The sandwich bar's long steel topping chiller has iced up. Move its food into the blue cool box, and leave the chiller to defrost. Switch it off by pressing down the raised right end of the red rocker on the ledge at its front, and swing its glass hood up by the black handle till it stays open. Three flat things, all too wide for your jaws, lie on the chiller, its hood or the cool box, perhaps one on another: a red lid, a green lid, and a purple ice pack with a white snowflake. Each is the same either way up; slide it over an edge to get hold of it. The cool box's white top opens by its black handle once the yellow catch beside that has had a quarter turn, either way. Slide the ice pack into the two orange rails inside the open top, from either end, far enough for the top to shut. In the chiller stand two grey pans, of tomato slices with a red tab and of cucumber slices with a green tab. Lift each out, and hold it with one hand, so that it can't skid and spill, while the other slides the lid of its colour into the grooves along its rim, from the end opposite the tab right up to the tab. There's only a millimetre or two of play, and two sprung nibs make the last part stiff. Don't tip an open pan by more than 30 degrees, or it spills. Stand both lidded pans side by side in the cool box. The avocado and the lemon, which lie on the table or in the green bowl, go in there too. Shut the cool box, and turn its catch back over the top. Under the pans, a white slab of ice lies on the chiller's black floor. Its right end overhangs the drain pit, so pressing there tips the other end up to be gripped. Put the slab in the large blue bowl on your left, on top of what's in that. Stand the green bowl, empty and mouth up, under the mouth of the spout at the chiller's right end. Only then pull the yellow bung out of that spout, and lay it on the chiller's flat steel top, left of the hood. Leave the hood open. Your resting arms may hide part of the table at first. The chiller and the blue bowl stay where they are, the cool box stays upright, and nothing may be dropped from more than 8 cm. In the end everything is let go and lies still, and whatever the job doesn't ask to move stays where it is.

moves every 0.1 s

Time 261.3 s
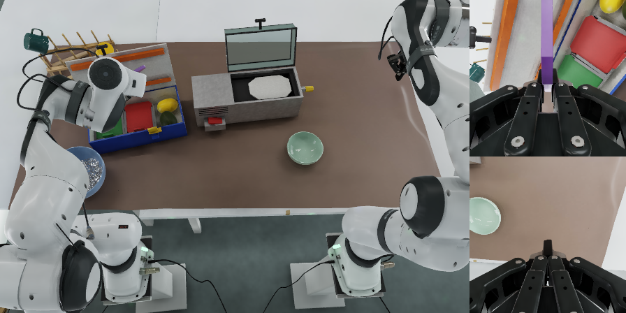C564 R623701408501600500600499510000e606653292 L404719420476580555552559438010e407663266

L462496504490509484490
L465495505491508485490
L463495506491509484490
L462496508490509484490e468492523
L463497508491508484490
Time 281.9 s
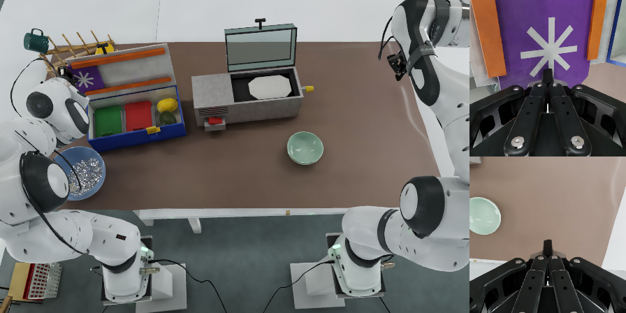C564 R623701408501600500600499510000e606653292 L357742443484563576512577438000e391655301

L503511506498497500500
L501511506498497500500
L498512505498496500500
L496513505498497499500
L495513505498497499500
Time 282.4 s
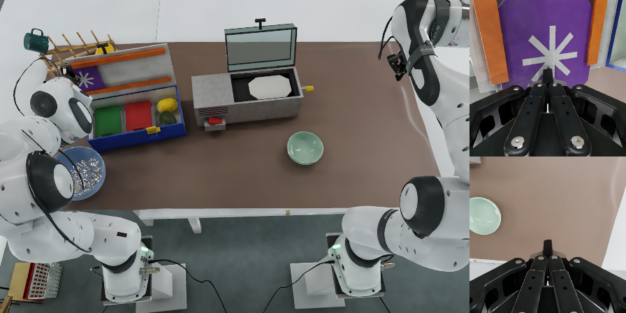C564 R623701408501600500600499510000e606653292 L359742443483563576512578438000e393654302

L495513505498497499500
L496513505498497499500
L497511506
L499507507
L500501507
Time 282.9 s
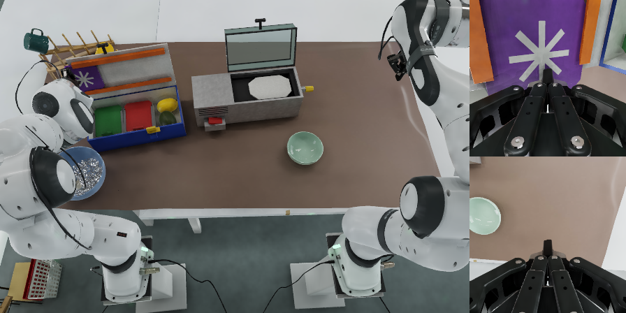C564 R623701408501600500600499510000e606653292 L358745443482565574515576437000e394654304

L500499506
L500499506
L500499506
L500499505
L500499503
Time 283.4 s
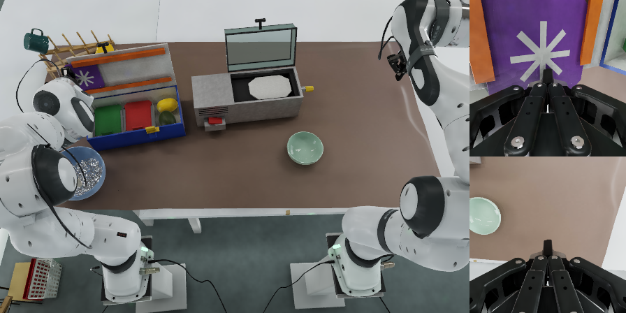C564 R623701408501600500600499510000e606653292 L358745444481564574515577438000e394654305

hold
hold
hold
hold
hold
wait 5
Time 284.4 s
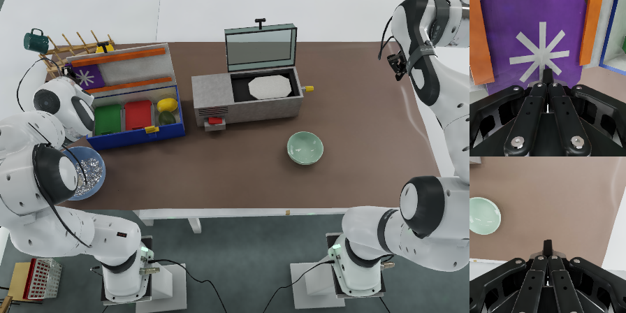C564 R623701408501600500600499510000e606653292 L358745445482565574515576437000e394654306

hold
L499498499
L499498499
L495496492501502500500
L492493485501503500500
L482493483501503500500
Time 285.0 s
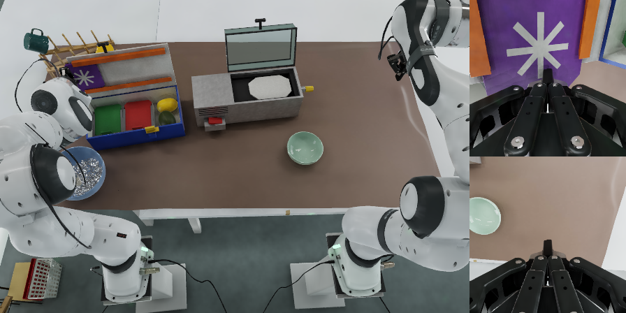C564 R623701408501600500600499510000e606653292 L355745444481565574514576437000e393654305

L477493483501503500500
L477496485501504499500
L480498487501504499500
L486498491501504498500
L492498498501503498500
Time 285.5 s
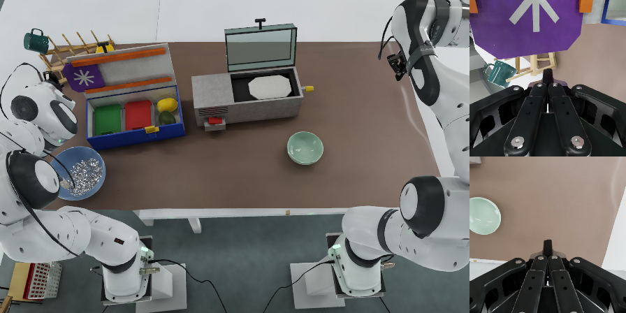C564 R623701408501600500600499510000e606653292 L343745439481565574514576437000e386655301

L497498504501503498500
L499498507501503499500
L502498507501503499500
L503499507501503500500
L503500508
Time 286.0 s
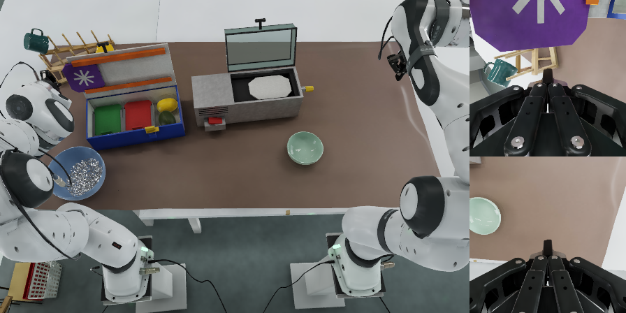C564 R623701408501600500600499510000e606653292 L341745441482565574515576437000e383656301

L504500510
L503501511
L502501510
L501501507
L501500505
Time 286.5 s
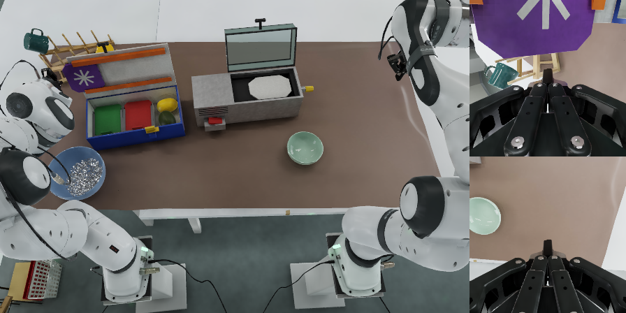C564 R623701408501600500600499510000e606653292 L342745443484565575515576437000e381656303

L501500504
L501500503
L501500503
L501500503
L500500502
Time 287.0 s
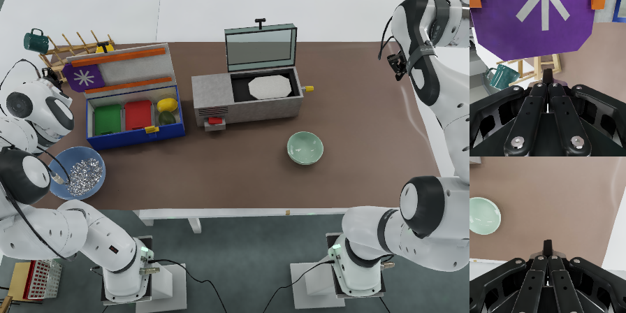C564 R623701408501600500600499510000e606653292 L342745444484565575512576437000e381657303

hold
hold
hold
hold
hold
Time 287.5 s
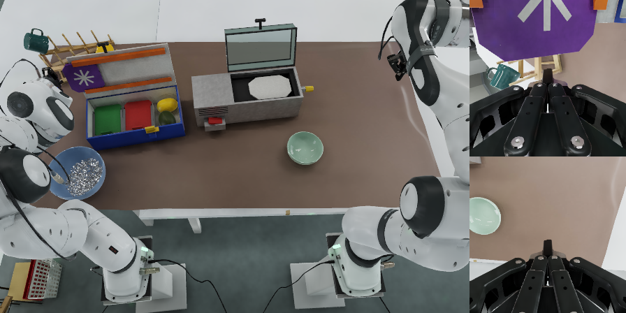C564 R623701408501600500600499510000e606653292 L342745444484564575513577437000e381657304

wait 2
L503500501
L505500502
L508500502
L510500502
L511500502
L510501500
